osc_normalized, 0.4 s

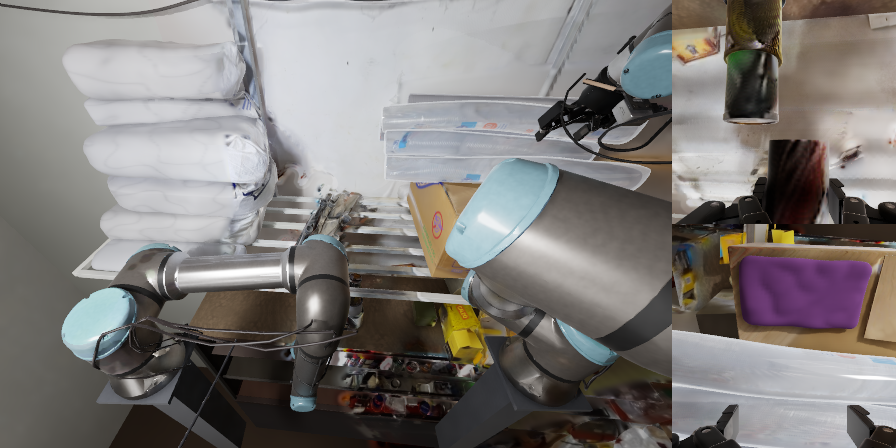R 374 -526 982, 48 -1 -88, 1 100 -1, 87. L 405 -5 402, 96 -20 -17, 21 98 0, 51. Camera -254 2 1236, 76 2 -65, 2 -100 -1

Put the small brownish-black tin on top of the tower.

[0.000, 0.000, 0.000, 0.000, 0.000, 0.000, -1.00, 0.272, -0.341, -0.046, 0.009, 0.048, 0.000, 0.75]
